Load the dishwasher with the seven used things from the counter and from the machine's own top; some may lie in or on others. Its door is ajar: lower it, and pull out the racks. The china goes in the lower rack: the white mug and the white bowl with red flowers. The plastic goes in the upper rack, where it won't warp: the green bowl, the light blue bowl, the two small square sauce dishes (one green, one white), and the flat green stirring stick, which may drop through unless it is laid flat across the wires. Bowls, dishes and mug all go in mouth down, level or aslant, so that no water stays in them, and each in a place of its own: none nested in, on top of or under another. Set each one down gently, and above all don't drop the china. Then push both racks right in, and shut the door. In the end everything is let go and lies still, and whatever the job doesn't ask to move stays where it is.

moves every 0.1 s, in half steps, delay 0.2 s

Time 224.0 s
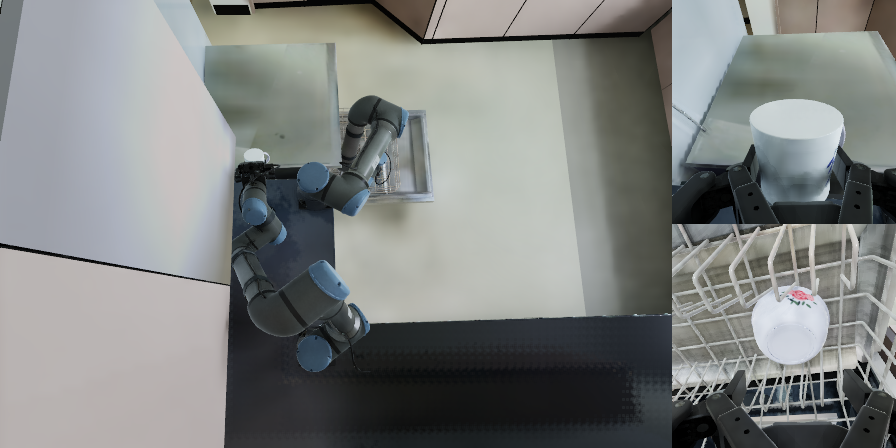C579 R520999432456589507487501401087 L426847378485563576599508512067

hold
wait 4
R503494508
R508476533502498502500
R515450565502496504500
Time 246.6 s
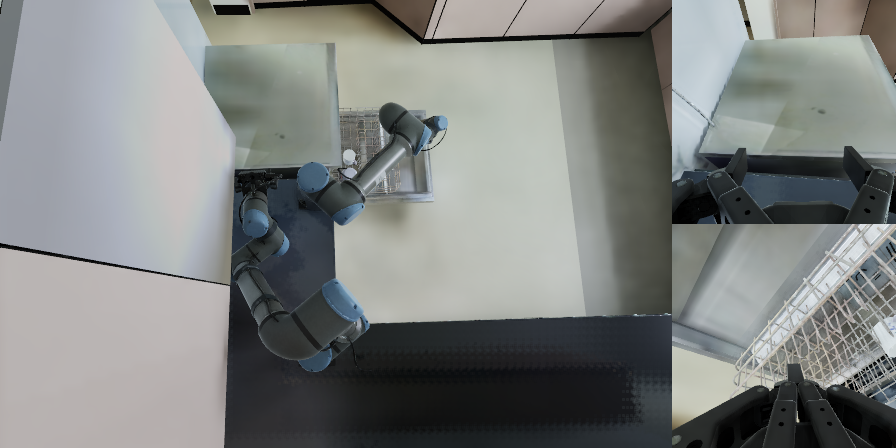C579 R593999483454586523427479435000 L429838366485562577599509512087

R528590312444548530500
R515586303441550532500
R500572313446546530500
R491554347456536525500
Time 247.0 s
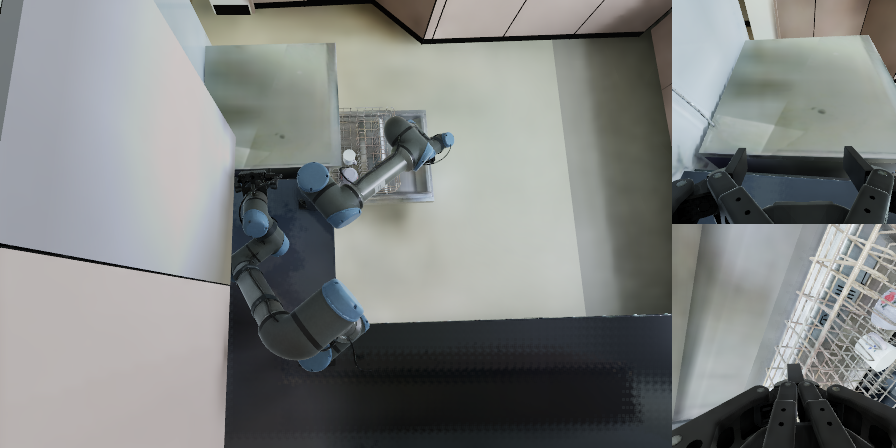C579 R599999455446583511419452465000 L429838366485562577599509512087

R490534399473522516500
R493516453487510507500
R495506486
R496504498
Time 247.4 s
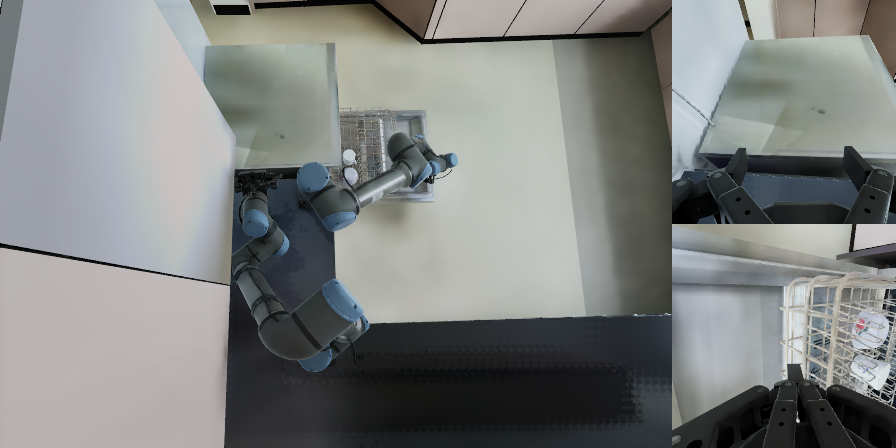C579 R598999430436577503423436496000 L429838366485562577599509512087

R496502498
hold
R496502498
hold
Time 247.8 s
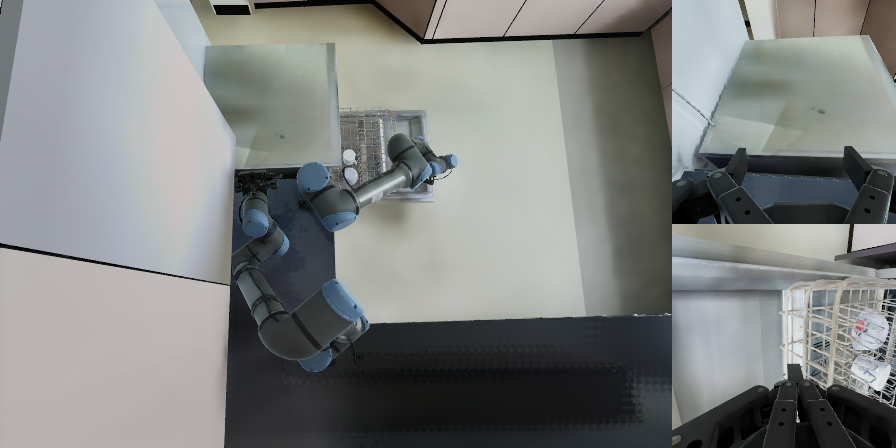C579 R598999429436577503423436497000 L429838366485562577599509512087

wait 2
R488500499
R476500498
R466500497500500504500
R476498500
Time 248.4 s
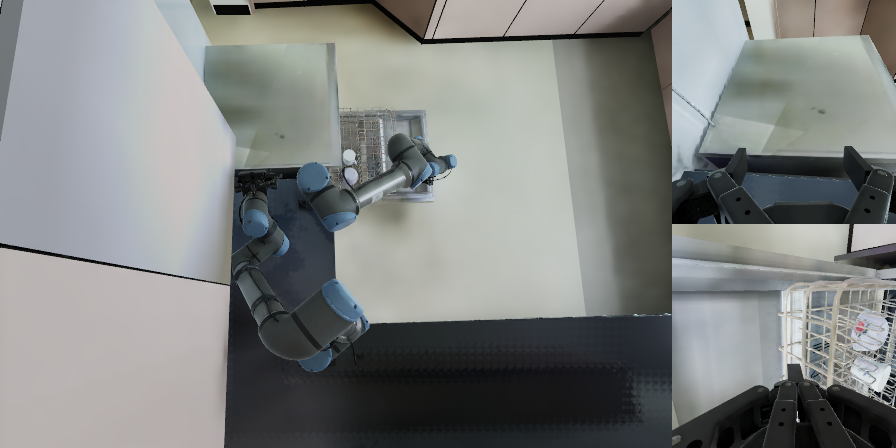C579 R596999429436577503423436497000 L429838366485562577599509512087

R478498500
R474500498
R472498500502500502500
R470496500
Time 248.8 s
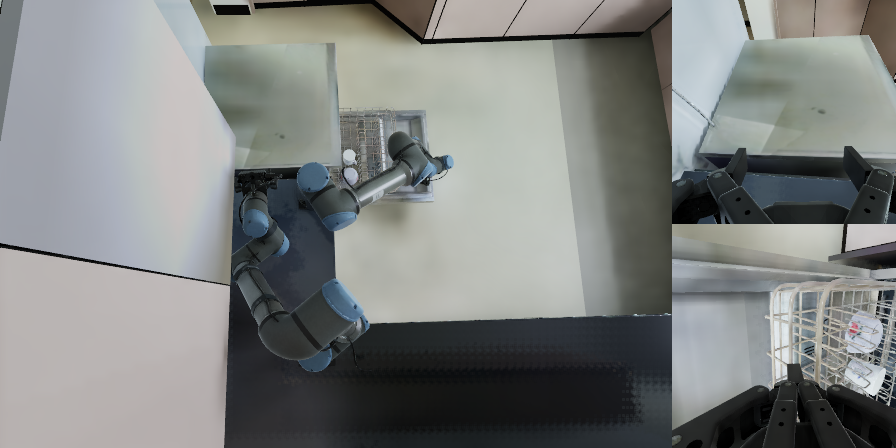C579 R592999429434575503424435497000 L429838366485562577599509512087

R478496500
R478496500500500504500
R476498500
R466498499
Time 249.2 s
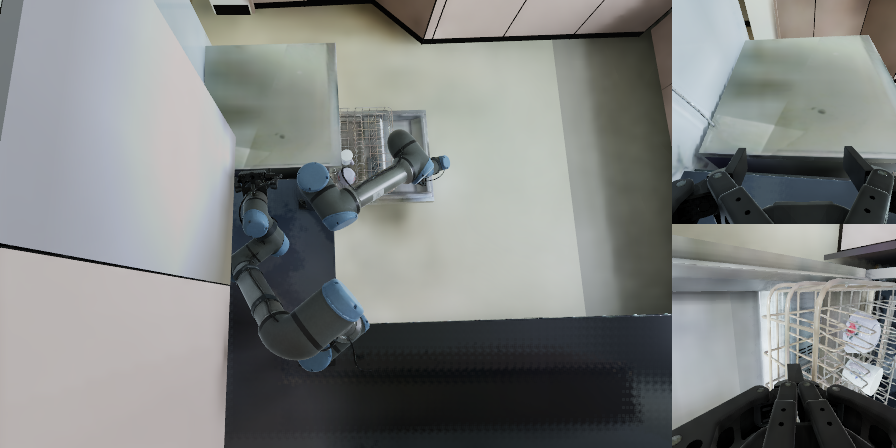C579 R587999429434575503425434496000 L429838366485562577599509512087

R470498500500500502500
R474498500500502504500
R470498500
R466498499
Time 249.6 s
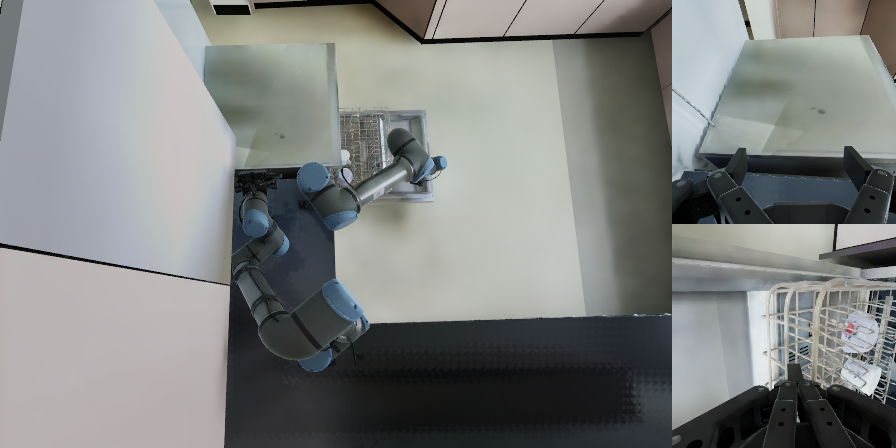C579 R582999428433574503426433497000 L429838366485562577599509512087

R466498499500500504500
R474498500
R474498500
R468498498502500502500
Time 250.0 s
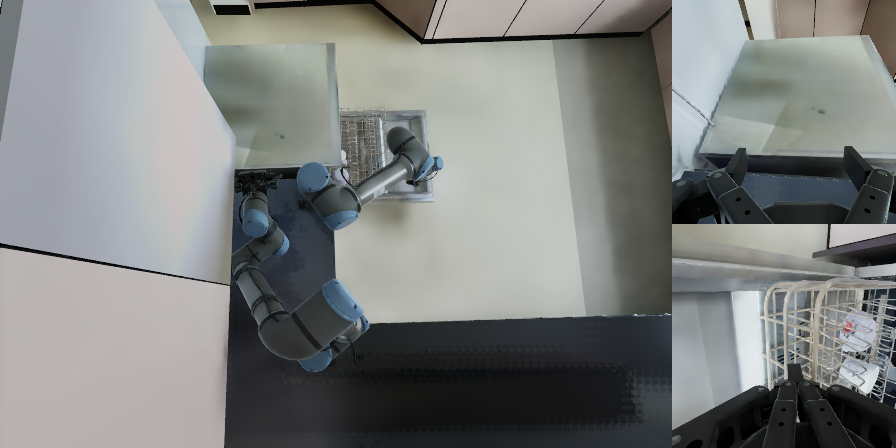C579 R577999428431573504427431497000 L429838366485562577599509512087

R466498499502500504500
R466498499
R474498500
R470498498
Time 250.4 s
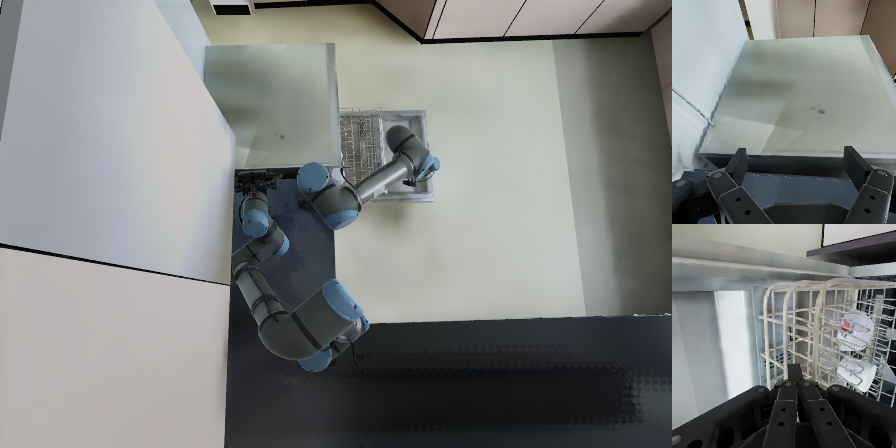C579 R572999428430571504429430497000 L429838366485562577599509512087

R472498500500500504500
R464498499
R466498499
R470498496500502504500
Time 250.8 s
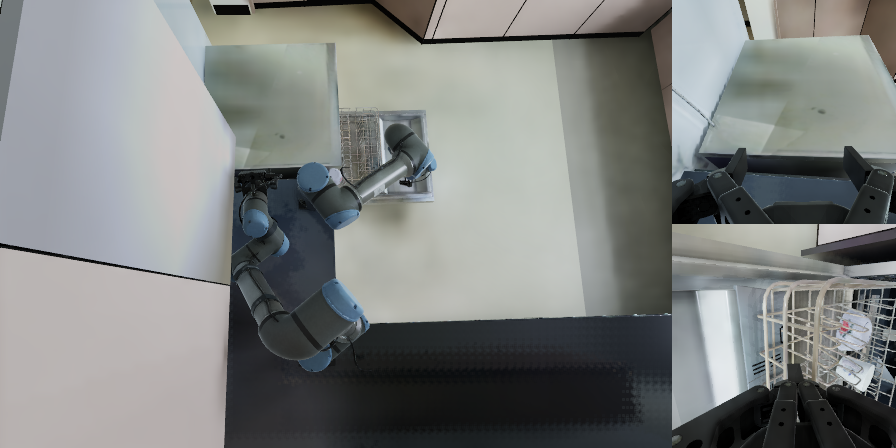C579 R567999428429570504429429497000 L429838366485562577599509512087

R474498498
R472498498
R464498497500500504500
R466498499
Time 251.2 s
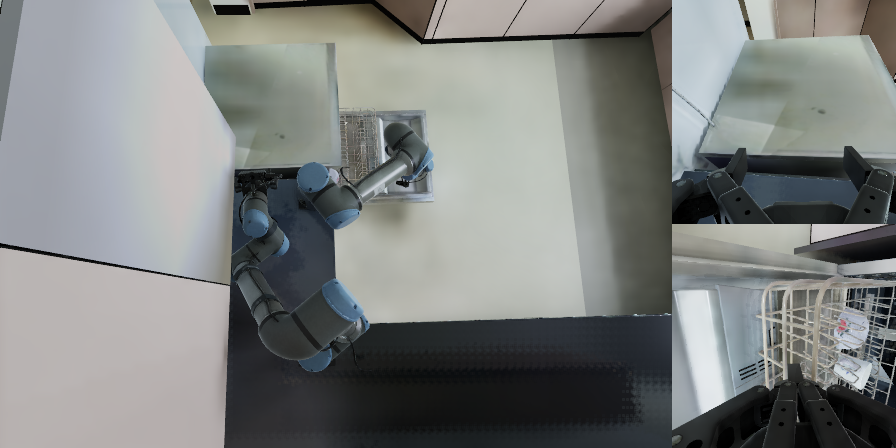C579 R561999428428569504431428497000 L429838366485562577599509512087

R474498500500500504500
R470498500502500504500
R472498498502500504500
R462498497502502506500
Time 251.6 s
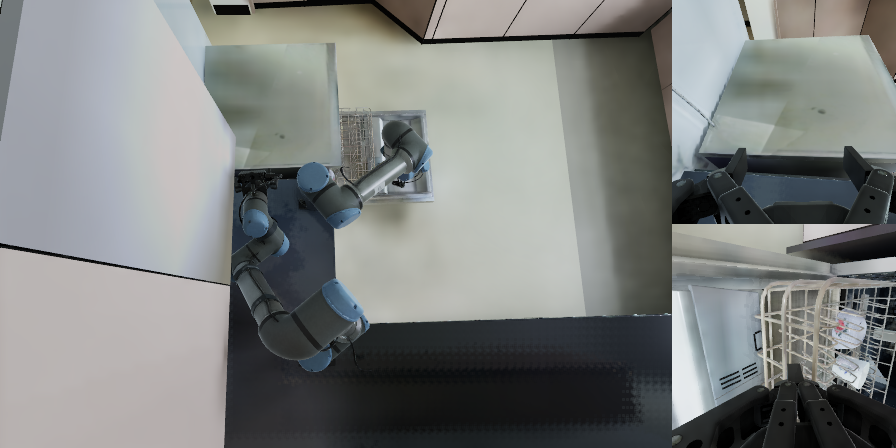C579 R556999427427568504432427497000 L429838366485562577599509512087

R464500497500502506500
R470500498
R470500498500500504500
R468500496500500504500
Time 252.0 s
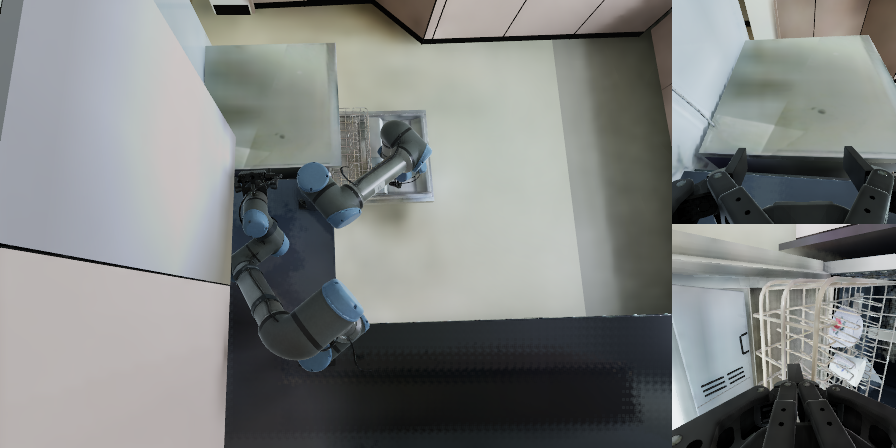C579 R551999427425566505434425497000 L429838366485562577599509512087

R462500495500500506500
R460500495500502506500
R468500496
R470500496500502504500
